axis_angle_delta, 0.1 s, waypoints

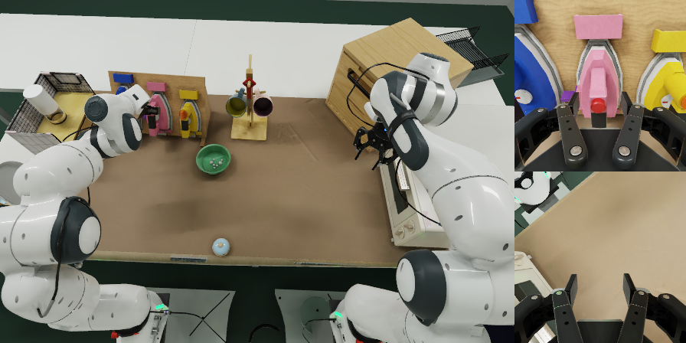R 439 -362 275, -29 18 -94, 62 78 -4, 58. L 695 415 193, 66 -3 -75, -6 -100 -1, 57. Camera -28 -24 1046, 48 1 -88, 3 -100 1

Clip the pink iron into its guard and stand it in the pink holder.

right position: 0.0 -0.1 0.1; rotation: 0.51 0.77 0.37 0.3; gripper: 5.8
left position: -7.0 -0.2 8.0; rotation: -0.31 0.54 0.79 1.1; gripper: 5.8
